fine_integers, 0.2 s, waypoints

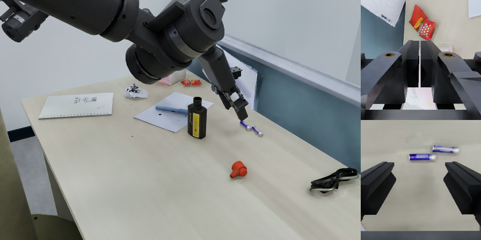R 619 -170 60, 45 -5 -89, -11 -99 0, 55. L 609 158 95, 63 13 -77, -75 -15 -64, 1. Camera 64 -815 511, 44 75 -50, 86 -51 0
61947,-16994,6024,30259,-1716,7293,5502,60872,15758,9516,-19637,16072,-5812,140

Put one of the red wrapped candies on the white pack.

61996,-17218,5805,30247,-1683,7385,5668,61091,15865,9501,-19624,16036,-5815,126
